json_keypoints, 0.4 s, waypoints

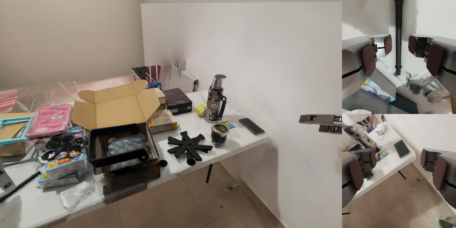R 627 -635 945, 80 22 -56, -4 -91 -41, 101. L 443 653 742, 0 0 -100, 46 89 0, 46. Base. Camera 55 -1 1364, 83 -1 -55, 0 -100 2
{"right": {"points": [530.7, -660.8, 1011.9, 629.3, -579.7, 970.0, 624.3, -689.8, 920.0]}, "left": {"points": [443.7, 652.4, 861.7, 458.6, 682.0, 741.8, 428.2, 623.3, 741.7]}, "base": [0.0, 0.0, 0.000]}

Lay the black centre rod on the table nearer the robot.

{"right": {"points": [530.9, -660.7, 1011.5, 629.3, -579.4, 969.5, 624.5, -689.4, 919.5]}, "left": {"points": [440.8, 647.1, 830.5, 456.4, 676.5, 710.5, 425.8, 617.8, 710.4]}, "base": [0.0, 0.0, -0.001]}
